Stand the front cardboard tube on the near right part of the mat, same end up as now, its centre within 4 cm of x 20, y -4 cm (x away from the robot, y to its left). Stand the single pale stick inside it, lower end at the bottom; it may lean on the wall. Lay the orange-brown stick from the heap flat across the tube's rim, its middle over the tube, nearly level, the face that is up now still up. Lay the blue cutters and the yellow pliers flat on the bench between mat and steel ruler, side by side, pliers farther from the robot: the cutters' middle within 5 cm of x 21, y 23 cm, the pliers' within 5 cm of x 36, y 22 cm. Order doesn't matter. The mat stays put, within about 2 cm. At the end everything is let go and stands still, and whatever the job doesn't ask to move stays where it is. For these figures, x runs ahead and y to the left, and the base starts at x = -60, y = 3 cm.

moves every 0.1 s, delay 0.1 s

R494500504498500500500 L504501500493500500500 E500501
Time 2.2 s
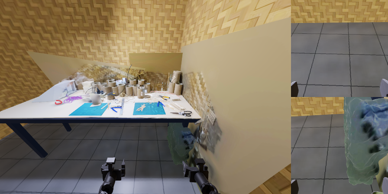C527 R575665325499539592600502500089e570651167 L452660326498534594600500502089e461651167 E500527

R488500508496500500500 L508505498486500500500
R484499512495500500500 L511501500484500500500
R484495515496500499500e502509521 L510499501484500500500
R485495514495500499500e503509521 L509500501484500499500e495509524
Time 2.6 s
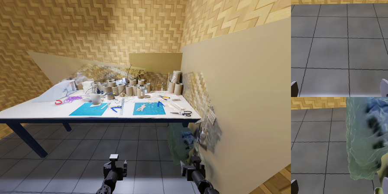C527 R572666327499545589600501500089e570652170 L455662324498552586600501501089e461653171 E500527

R484496513495499500500 L509501500485500499500e433504526
R492496509 L507499502492501500500
R491497509498500500500 L504503498487502502500e376487536
R487499510496500500500 L506507496481502502500e366480554
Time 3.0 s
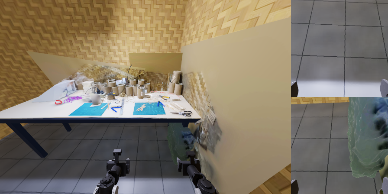C527 R567665331499550587600500501089e570655177 L458661325499562578600498503089e451655179 E500527

R483499512494500500500e499507521 L511507495476503502500e367475571
R483494515496500500500e500497522 L512508494471503502500e379464577
R489481510497500500500 L506496492475503503500e397454568
R497481504 L501496491476502505500e421450555
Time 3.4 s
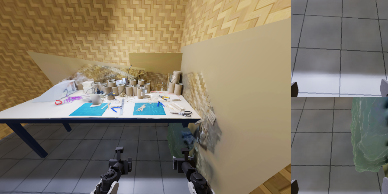C527 R561667334500556583600500501089e569655182 L463661326502569572600495502089e430652188 E500527

R500471501498501500500 L495487491480502506500e438450542
R499466501496500501500e505471508 L493479494487503504500e455452530
R499474501e508470505 L492480498491501504500e478460516
R499469503499500500500 L494474501498500502500
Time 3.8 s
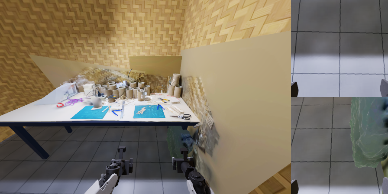C526 R561665336500560580600500500089e568652186 L462660326502581559600498499089e412643201 E500527

R500478501 L499483500497499502500
R497473501497500500500 L502478497496499501500
R497467501496501501500 L501471498499500499500
R498471503e506470506 L499476499497499501500
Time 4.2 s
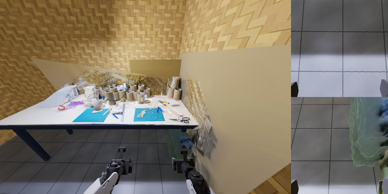C527 R565672340501563578600499499089e572655191 L465666330501582557600500499089e413645208 E500527

R496468504499500501500e507470507 L499475499498500500500
R498479501 L500482499496499501500
R500473501498500500500 L500476499496499501500
R499466501496501500500 L500470498498500499500
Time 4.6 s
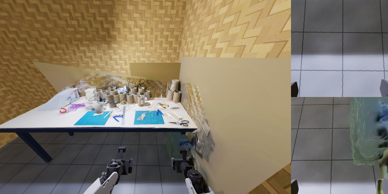C527 R563673334501565576600500498089e572655186 L464668325501583556600500499089e412645202 E500527

R499472502 L499476499497499501500
R498467505499501501500e506469508 L500474499498500500500
R497478501e511468503 L499481500496499501500
R498474501498499500500 L500476500498500500500
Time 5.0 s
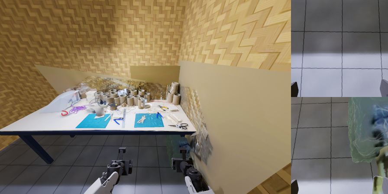C526 R564677337503568573600500496089e572658191 L465672327502584555600499498089e412648205 E500527

R500480501 L500482499497499501500
R498472502497500500500 L500476499497499501500
R498465502496501500500 L500469499499500499500
R497472503e524468509 L500476499497499500500
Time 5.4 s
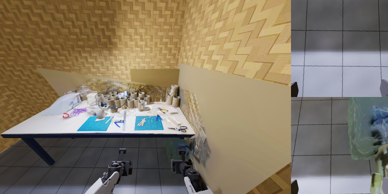C527 R556680335503572570600500496089e568657190 L457674326501585553600500499089e405647204 E500527

R500468504499498500500 L500474499498500500500
R505478502 L500481500497499501500
R499473501498500500500 L500476499496499501500
R497468500496501500500 L500470499498500499500
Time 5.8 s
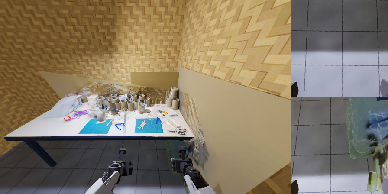C527 R559679335503573568600499497089e578655193 L459673325501586552600500500089e408644203 E500527

R496473501 L500475500497499501500
R499468504499498500500e525466512 L499473500499500500500
R506477503e522466508 L499481500496499501500
R500473502498500499500 L499477499498500500500
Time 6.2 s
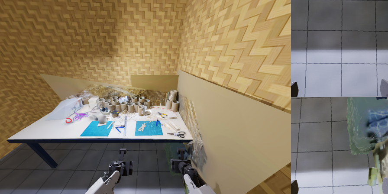C527 R562686333502576565600501496089e586660193 L462679323501586551600499500089e412649201 E500527

R499479501 L500482499497499501500
R495472502497500501500e510467510 L500476499496499501500
R496465502496500501500e512467512 L501469499499500499500
R501471504 L500475499497499500500
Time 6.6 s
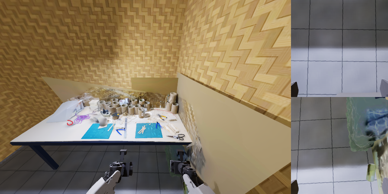C527 R560688335502579561600501496089e590657198 L461680325500587549600499500089e411647205 E500527

R504468505500501499500 L500475499498500500500
R499478501 L500481499497499501500
R497474501497500500500e509467508 L501476499496499501500
R498468500496500500500e508467511 L500470498498501499500
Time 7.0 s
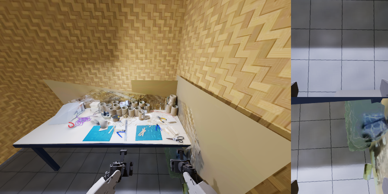C527 R561687334504580560600500493089e590654199 L461679325501588547600499499089e409645206 E500527

R499471503 L500475499497499501500
R501467506499500500500 L499473500499500500500
R500478502 L500481499497499501500
R497473501497500501500e506467508 L501476499496499501500
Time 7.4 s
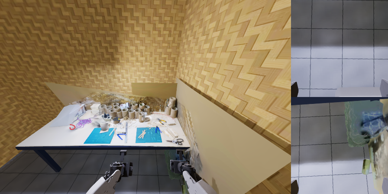C527 R561690334504582557600499494089e594655201 L460681324500589546600500500089e409646204 E500527

R498466502496501500500e505468510 L501470499499500499500
R498471503 L500476499497499501500
R499468505500500500500 L500474499498500500500
R499478501 L500481500496499501500
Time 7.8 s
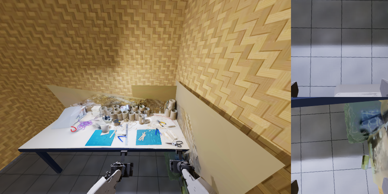C526 R564690338505585553600500491089e597654207 L464682329501589545600499498089e412645210 E500527

R498474500497499500500 L501476499496499501500
R499480500e504477506 L501481499497499501500
R497486501e503487505 L500489499
R497490503e503497504 L501495499e499497500
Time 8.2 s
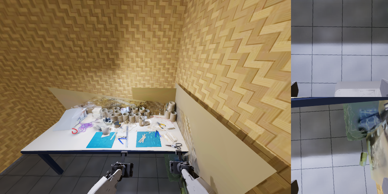C526 R561693330504586551600499493089e595653200 L460683321500590543600500500089e409643202 E500527

R500494502e499507503 L502499498e497505499
R498496502e497512502 Le495508499
R497497502e496514502 L500502499e494510499
R498497502e496514501 Le494510499
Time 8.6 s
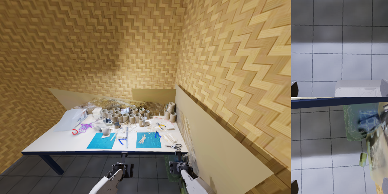C527 R562699336504586551600499494089e599656207 L462690325499591542600500501089e413648207 E500527

R499498501e497514500 Le494509499
Re497514500 Le494509499
Re497513500 Le493509499
B504503500
B508505500
B512508500
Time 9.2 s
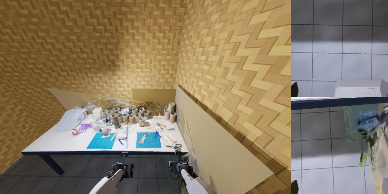C527 R562699336504586551600499494089e599656208 L462690325499591542600500501089e413648207 E500527

B515510500
B516511500
B516511500
B517511500
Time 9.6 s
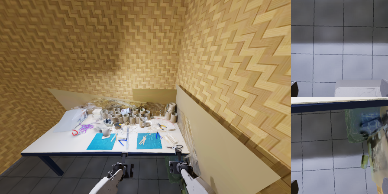C527 R562699334505586551600499493089e597657205 L462691324500591542600500500089e412649206 E500527

B517511500
B517511500
B517511500
B516511500
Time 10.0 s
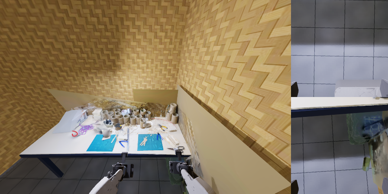C526 R564698336505586551600499493089e599656207 L464690326500591542600500500089e413648209 E500527

B516511500
B516511500
B516511500
B517511500
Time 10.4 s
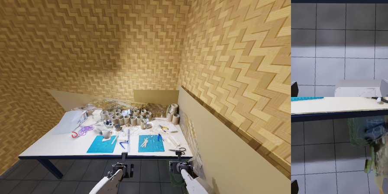C526 R562695338504586551600499493089e597653209 L462687328500591542600500500089e412645210 E500527

B517511500
B517511500
B516511500
B516511500
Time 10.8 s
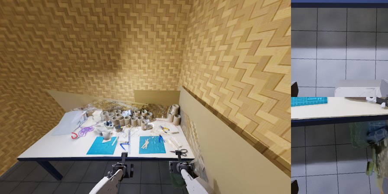C526 R562699337503586551600499495089e600656209 L462690326499591542600500502089e414648207 E500527

B516511500
B516511500
B517511500
B517511500
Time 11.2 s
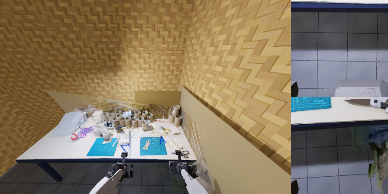C526 R557697331505586551600499492089e592655202 L457689322500591542600500500089e406647204 E500527

B517511500
B517511500
B516512500
B516511500
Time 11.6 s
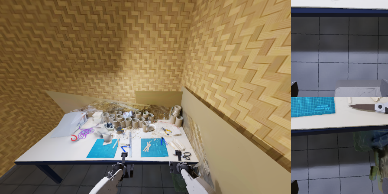C526 R563698335504586551600499493089e598656206 L463689325500591542600500500089e413648207 E500527

B516511500
B516511500
B516511500
B517511500
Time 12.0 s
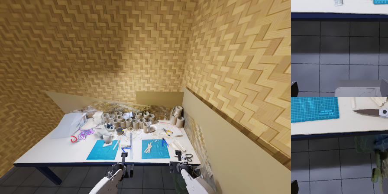C527 R559700335505586551600499493089e594657206 L459691326500591542600500500089e408649208 E500527

B517511500
B517511500
B517511500
B516511500
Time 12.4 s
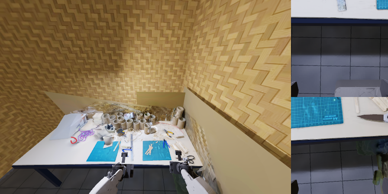C527 R564698334504586551600499493089e599656205 L464690324500591542600500500089e414648206 E500527

B516511500
B516511500
B516511500
B517511500
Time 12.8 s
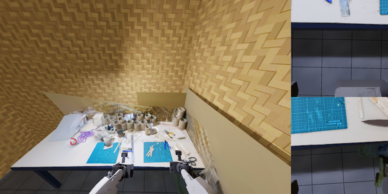C527 R561701335504586551600499493089e597659206 L461692324500591542600500501089e412650206 E500527

B517511500
B517511500
B517512500
B516512500
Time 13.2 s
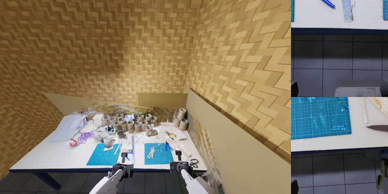C527 R560697336505586551600499491089e593655207 L460688328501591542600500498089e408646211 E500527

B516511500
B516511500
B516511500
B517511500
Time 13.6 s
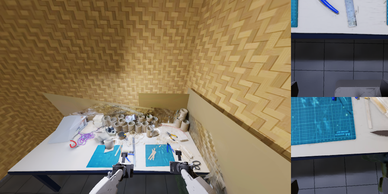C526 R559695340504586551600499493089e594653211 L459687330500591542600500500089e409645212 E500527

B517511500
B517511500
B517511500
B516511500
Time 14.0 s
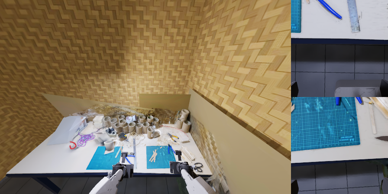C527 R561695331504586551600499493089e597653202 L461687321500591542600500500089e411645203 E500527

B516511500
B516511500
B516511500
B517511500
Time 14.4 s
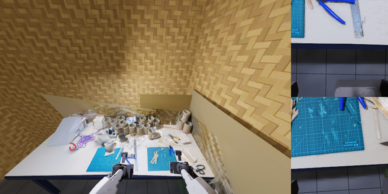C526 R563695335505586551600499493089e598653206 L463686326500591542600500500089e413645208 E500527

B517511500
B517511500
B517511500
B516511500
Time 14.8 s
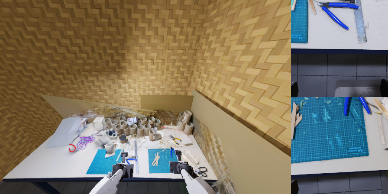C526 R562698335505586551600499492089e596656205 L462690326500591542600500499089e410648208 E500527

B516511500
B516511500
B516511500
B517511500
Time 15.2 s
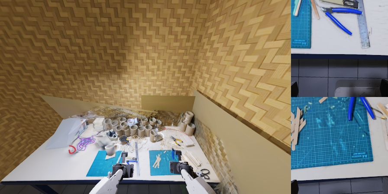C526 R561696336504586551600499493089e597654207 L461688325500591542600500500089e412646207 E500527

B517511500
B517511500
B516511500
B516511500
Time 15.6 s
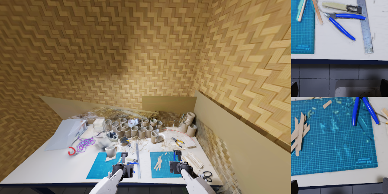C526 R562698339505586551600499493089e597655210 L462689329500591542600500500089e412647211 E500527

B516511500
B516511500
B517511500
B517511500
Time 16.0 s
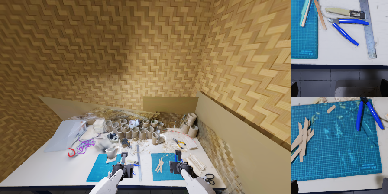C526 R562693333505586551600499493089e597651204 L462684324500591542600500500089e412642206 E500527

B517511500
B516512500
B516512500
B516511500
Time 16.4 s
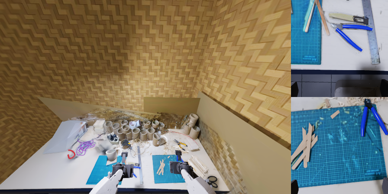C526 R564693336504586551600499495089e601651207 L464685324499591542600500502089e416643206 E500527

B517511500
B517511500
B517511500
B516511500
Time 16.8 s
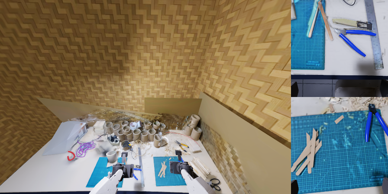C526 R561699335505586551600499493089e596656206 L461690325500591542600500500089e411648207 E500527

B516511500
B516511500
B516511500
B517511500
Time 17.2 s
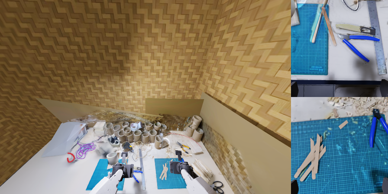C527 R563694330505586551600499493089e598652201 L463686320500591542600500500089e413644202 E500527

B517511500
B517511500
B516511500
B516511500
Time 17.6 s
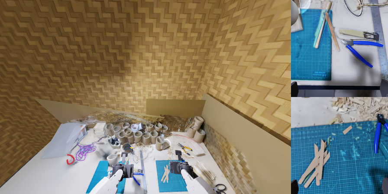C526 R561697337504586551600499493089e598654208 L462688327500591542600500501089e412646208 E500527

B516511500
B516511500
B517511500
B517511500
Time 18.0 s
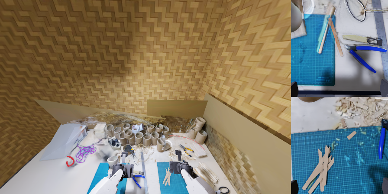C527 R563698335504586551600499495089e600656207 L463689324499591542600500502089e415648205 E500527

B517511500
B517511500
B516511500
B516511500
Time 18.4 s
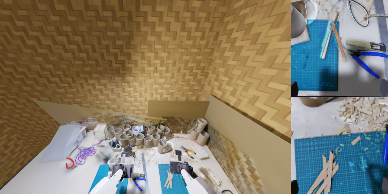C527 R563702339504586551600499494089e601659211 L463693328499591542600500502089e415651209 E500527

B516511500
B516511500
B517511500
B517511500
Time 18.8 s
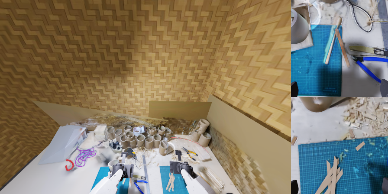C526 R561698335504586551600499493089e597656207 L461689326500591542600500500089e411647208 E500527

B517511500
B517512500
B516512500
B516511500
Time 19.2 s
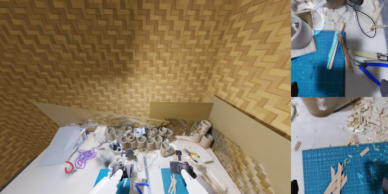C527 R564698334504586551600499494089e600656205 L464690323500591542600500501089e414648205 E500527

B516511500
B516511500
B517511500
B517511500
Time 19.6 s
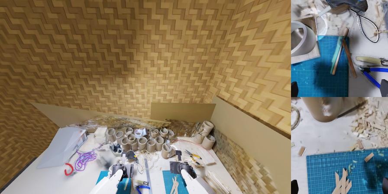C527 R566696336504586551600499494089e602654208 L466688326499591542600500501089e417646207 E500527

B517511500
B517511500
B516511500
B516511500
